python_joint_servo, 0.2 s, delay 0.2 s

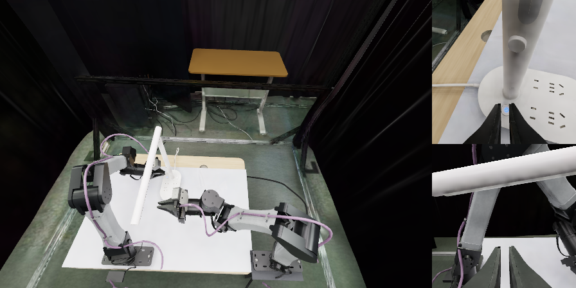R joints 65 94 45 53 -25 2, 129 149 273, -1 100 7, 100 1 -1, 8. L joints 11 111 65 -39 55 82, 364 237 80, 20 -80 -57, -97 -26 2, 7. Camera -87 -34 904, 62 0 -78, 3 -100 3
right.servo_j([1.143, 1.636, 0.793, 0.919, -0.438, 0.039])
right.gripper.move(0.008)
left.servo_j([0.184, 1.941, 1.138, -0.676, 0.963, 1.438])
left.gripper.move(0.007)

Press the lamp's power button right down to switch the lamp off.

right.servo_j([1.144, 1.637, 0.808, 0.904, -0.435, 0.036])
right.gripper.move(0.007)
